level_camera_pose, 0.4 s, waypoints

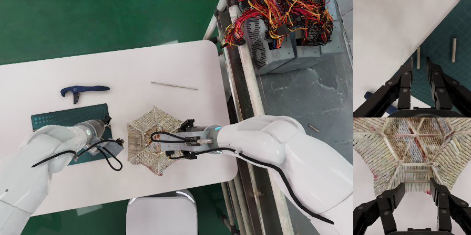R 62 727 -19, -28 96 -2, -7 0 100, 39. L -220 843 30, -1 99 15, -69 10 -72, 19. Camera 865, 7 100 7, 100 -7 0
R516682245472596498493500600039 L445711258499599515431510428019

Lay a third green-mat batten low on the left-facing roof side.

R515683245472596498493500600037 L445712258499599515432510427014
